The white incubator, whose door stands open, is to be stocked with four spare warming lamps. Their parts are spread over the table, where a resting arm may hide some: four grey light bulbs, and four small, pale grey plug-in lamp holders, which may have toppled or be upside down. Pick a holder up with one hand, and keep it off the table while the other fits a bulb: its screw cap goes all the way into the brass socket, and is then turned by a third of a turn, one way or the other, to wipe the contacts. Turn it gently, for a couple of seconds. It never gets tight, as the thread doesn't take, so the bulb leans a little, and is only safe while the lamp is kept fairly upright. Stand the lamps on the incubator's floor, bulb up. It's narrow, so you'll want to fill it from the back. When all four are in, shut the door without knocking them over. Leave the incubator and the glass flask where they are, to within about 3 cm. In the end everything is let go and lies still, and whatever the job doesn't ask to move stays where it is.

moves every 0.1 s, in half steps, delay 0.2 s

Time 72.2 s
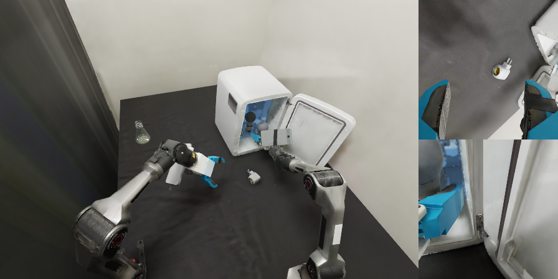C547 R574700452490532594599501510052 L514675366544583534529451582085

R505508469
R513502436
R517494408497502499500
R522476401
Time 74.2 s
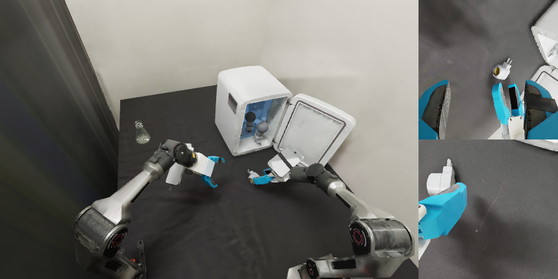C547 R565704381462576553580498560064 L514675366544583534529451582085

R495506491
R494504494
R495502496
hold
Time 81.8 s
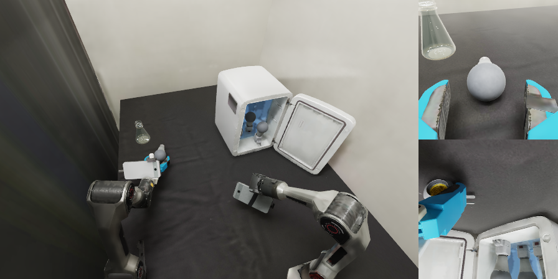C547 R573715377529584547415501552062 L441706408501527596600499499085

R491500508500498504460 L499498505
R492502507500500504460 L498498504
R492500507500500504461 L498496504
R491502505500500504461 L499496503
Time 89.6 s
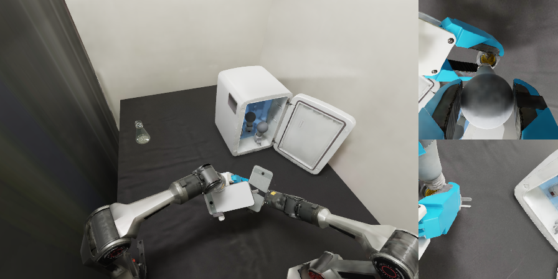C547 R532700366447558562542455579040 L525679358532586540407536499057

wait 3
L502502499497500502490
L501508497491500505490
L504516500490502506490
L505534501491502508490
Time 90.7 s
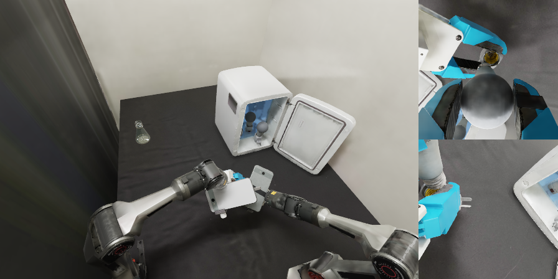C547 R533701366449559562543455578040 L527678358533586538407537499057

R484488496502496503490 L500572507493500509490
R481484495505494504490 L501574509494500510490
R477480497506494506490 L503572510493500509490
R472476496507492508490 L503568510493498509490
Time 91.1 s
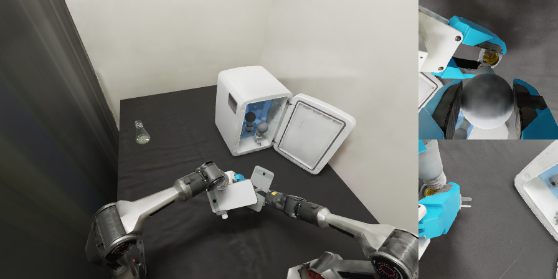C547 R536704366452562562544455578040 L529680359534586538407537499057

R468472498507492508490 L501562509495498508490
R464468498508490509490 L496558509495498508490
R461464498508490509490 L495556508495498508490
R460464499509488511490 L494554506496498509490
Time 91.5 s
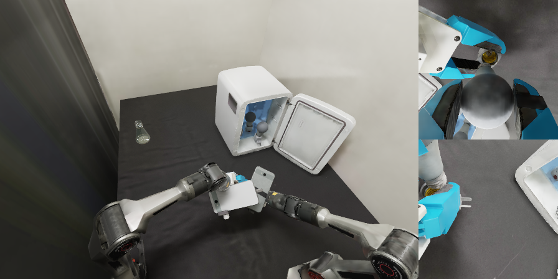C547 R538705366454563562545456578040 L531682359535586537407537499057

R459464497509488511490 L492554507496498509490
R459464497509488511490 L492554507494498510490
R459464497509488511490 L491554508494500510490
R459464497509488511490 L491552508494500510490
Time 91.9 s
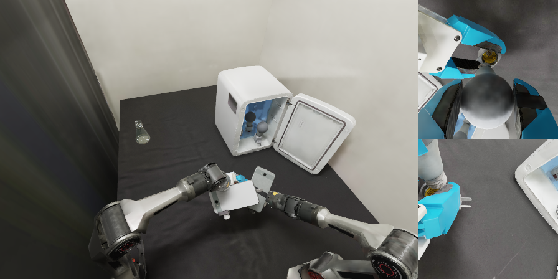C547 R538706366454563562545456578040 L531683359535586537407538499057

R457462498509490511490 L492550507496500509490
R457462498509490511490 L492550507496500509490
R457462498509488511490 L492550507496500509490
R459462497508488509490 L491550505496500509490
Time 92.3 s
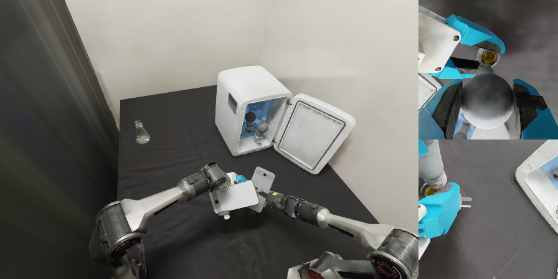C547 R538706366454563562544456578040 L531683359535586537407538499057

R459462497508488509490 L493550504496500509490
R457462498509488511490 L493550504496500509490
R458460500509490511490 L494548506495500508490
R458460500509490511490 L492548507496498509490
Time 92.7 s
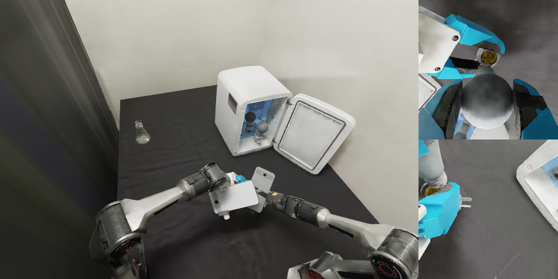C547 R538706366454563562545456578040 L531683359534586537407537499057

R458460500509490511490 L494548506496500509490
R458460500509488511490 L494548506495500508490
R458462500511488510490 L492548507496500509490
R458460500509490511490 L490526499495500508490
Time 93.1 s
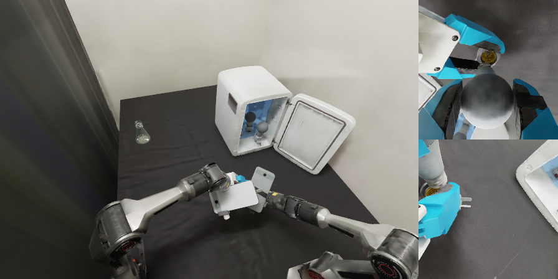C547 R538706366454563562545456578040 L531683359534586537407537499057

R458460500511488510490 L485506495497500507490
R458462500509490511490 L479496489497500507490
R465466500508490509490 L477486488497500507490
R478474502506494506490 L480488486499500505490
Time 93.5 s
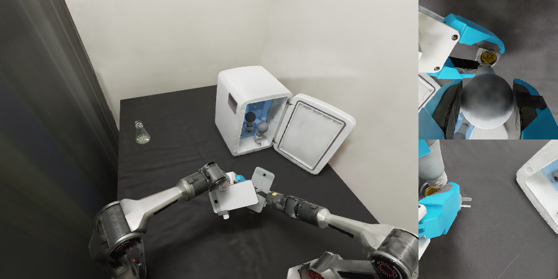C547 R536705366452562562544456578040 L529683359533587537407537498057

R493484504 L484490484499502505490
R502494503 L494500485
R509504504 L502510487496504505490
R514510503498504497490 L504516488495504503490
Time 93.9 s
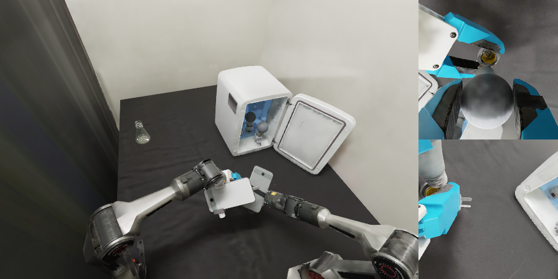C547 R531700365446557562542455579040 L525678358531587538406535497057

R515512502498506497490 L506518487495504503490
R515514502497504495490 L507520489495504503490
R514514501497504495490 L507520489495504503490
R514514501497504495490 L506520487
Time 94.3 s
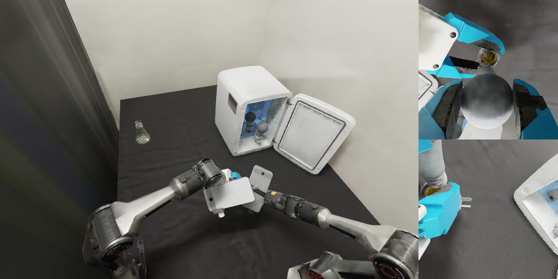C547 R530699366446557562542455579040 L524677358531587538406534497057

R513510502 L506516490
R510508501 L502514492
R508508502 L496510498
R513512502 L488502507
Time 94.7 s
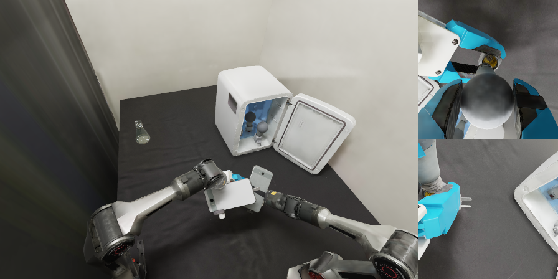C547 R531699366446557562542454578040 L526679356532588536406535499057

R514514501 L485502509
R513514499 L485502509
R512514500 L487502505
R511512498 L489502504
R508512498 L489502504501498502504
R508510498 L490502503501498502490
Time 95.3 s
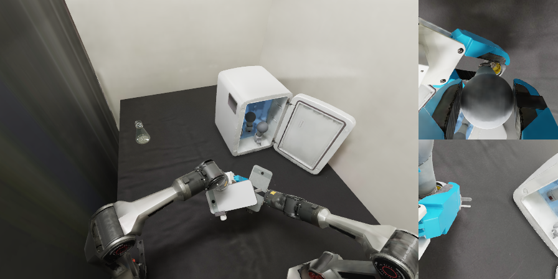C547 R530699366446557562542454578040 L527679356532588535406535499057

R505508497 L494502501501498502493
R503506498 L497498499500498500493
R502504499 L499498498500498500493
hold
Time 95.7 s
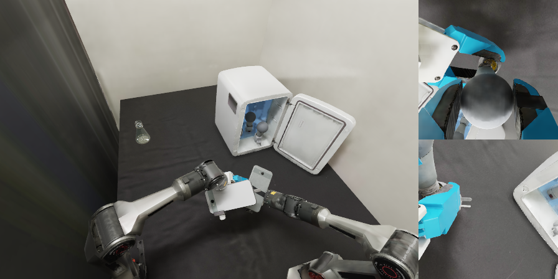C547 R531700366447558562542454578040 L526680356531588536406534499057

hold
hold
hold
hold
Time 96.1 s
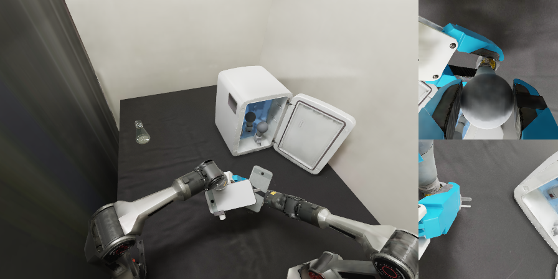C547 R531700366447558562542454578040 L526680357531588536406534498057

L495504496499500503490
L490510494500500504490
L488514496500498507490
L487516498500498507490
L496520505
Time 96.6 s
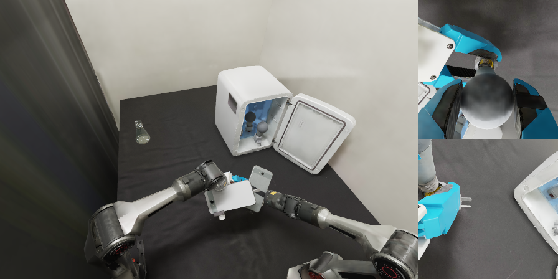C547 R531700366447558562542454578040 L525680356529589536405532497057

L505528509
L510534508
L513536511
L514532512
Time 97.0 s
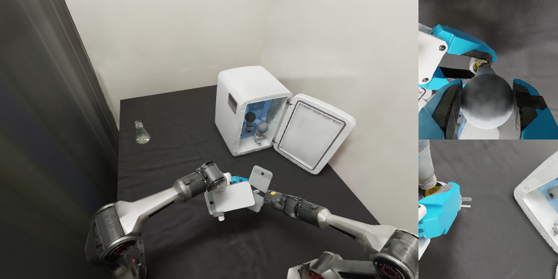C547 R531700366447558562542454578040 L524682357527589536405530496057

L513534513
R498496501 L510538513
R495494499 L509540511
R492492498 L509538511499500503490
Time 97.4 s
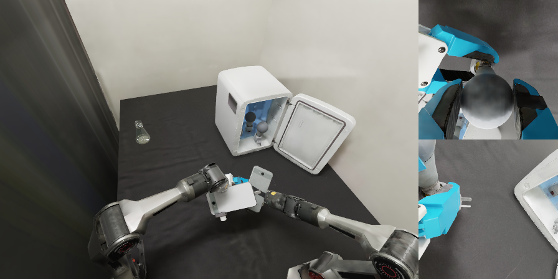C547 R532701366448559562542454578040 L526685358528589537405531497057

R487488498 L508536514501500502490
R486486499503498505490 L503534512
R491490501 L501526509
R498494501 L500514507
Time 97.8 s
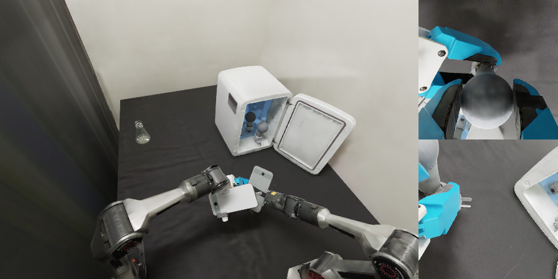C547 R533702366448559562542454579040 L528688359528588537405531498057

R498494501 L499514505
R497496499 L499514505
R497496499 L500514504
R497496499 L500514504
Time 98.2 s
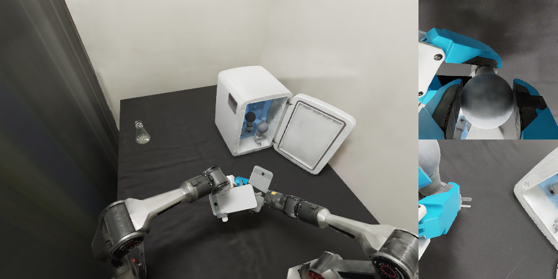C547 R532701366448559562543455578040 L528688359528588537405531498057

R497496499 L499514505
R496496498 L498512504
R495494499 L497510502
R493492500 L497508502
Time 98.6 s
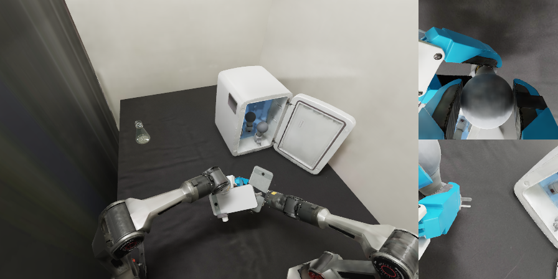C547 R533702366449559562543454578040 L528689359529588537405532498057

R493492500 L497508502
R493494500 L491508505505516509490
R493494500 L487506505514534515490
R493492500 L485506506520548521490
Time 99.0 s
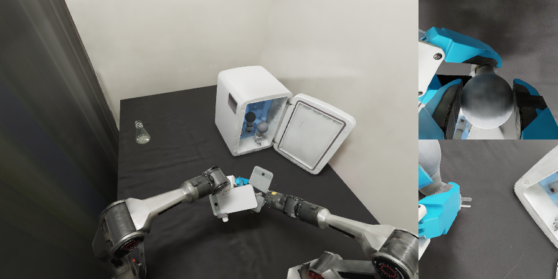C547 R533702366449559562543454578040 L529689359529588537405532499057

R491490501 L484504508522552522490
R491492501 L484502508523552523490
R493492500 L485502509523552523490
R494492501 L485502509522552524490
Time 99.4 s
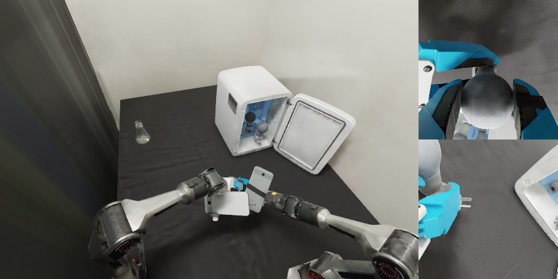C547 R533702366449559562543455578040 L528689359531587539406523525057

R494494501 L485500509523552523490
R494494501 L487500510523552523490
R494494501 L487500510523552523490
R496494500 L488498512522552522490
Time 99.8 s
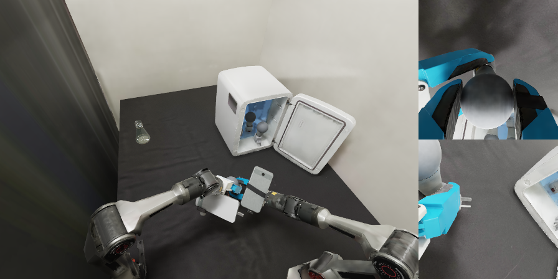C547 R533702366449559562543455578040 L528689360533586539416507555057

R496494500 L489498513522552522490
R496494500 L490494515524552521490
R496496500 L493492516526552520490
R496496500 L494490517526552520490
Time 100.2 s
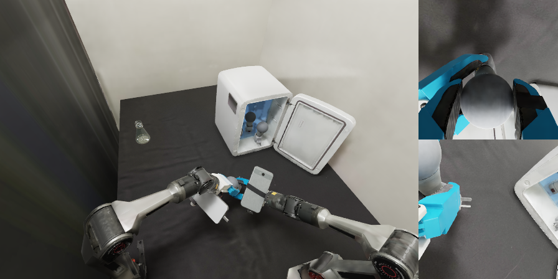C547 R533702366449559562543455578040 L527689360536585539437491577057

R497496502 L497488518526552520490
R497496502 L497488518526552520490
R496496500 L498490520526552520490
L500490519524552521490
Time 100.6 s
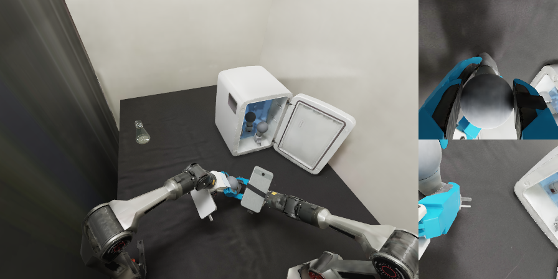C547 R533702366449559562543455578040 L527688361538584538465475590057

L500492516524552521490
L500494516524552521490
L502494515524552521490
L502494515523552519490
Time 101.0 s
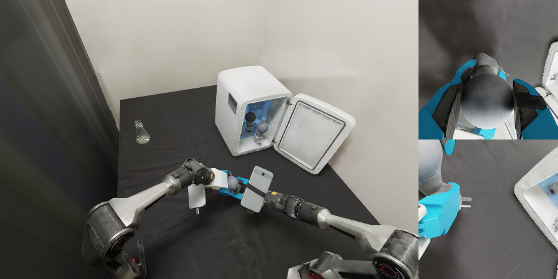C547 R533701366448559562543455578040 L527688362540584536493463593057

L504494514525552518490
L504494511525552518490
L505494509526554520490
L505494509517536513490
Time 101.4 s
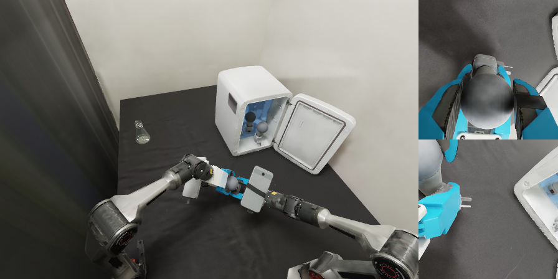C547 R533701366448559562543454578040 L527687362542584534529452583057

L505494509510518506490
L503496510
L503496510
L503496510
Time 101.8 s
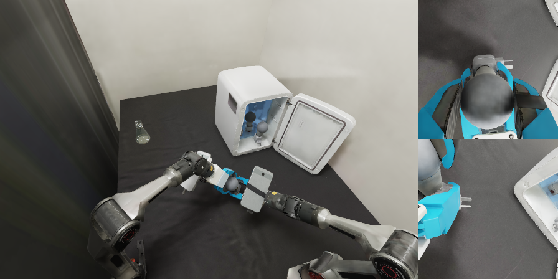C547 R532701366448559562543454578040 L527687362542584533548448571057

L503496510
L503496510
L503496510
L502490508502500499504
L501486506502500499490
L501484506502500499529
L500482504501500497530
R511506503 L501478502502500496519
